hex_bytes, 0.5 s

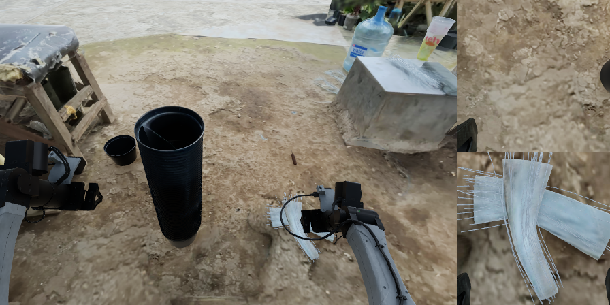R 313 691 373, -4 88 48, 100 1 7, 98. L -389 539 348, 0 87 49, 100 1 0, 98. Camera 861, 2 71 70, 100 -3 0

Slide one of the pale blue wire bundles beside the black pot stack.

70A7F1AD68258337C9000800800800800800800000
